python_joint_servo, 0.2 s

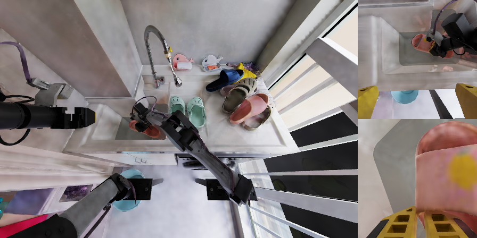R joints 49 165 129 -27 -26 -1, 341 280 -100, -7 60 -80, 82 -42 -39, 7. L joints 41 71 77 -74 19 37, 232 357 249, 49 -1 -87, -1 -100 1, 94. Camera 53 -1 556, 49 0 -87, 0 -100 0
right.servo_j([0.863, 2.875, 2.246, -0.466, -0.461, -0.020])
right.gripper.move(0.007)
left.servo_j([0.707, 1.231, 1.351, -1.286, 0.333, 0.644])
left.gripper.move(0.094)

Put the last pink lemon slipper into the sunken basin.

right.servo_j([0.864, 2.999, 2.308, -0.406, -0.511, -0.034])
right.gripper.move(0.000)
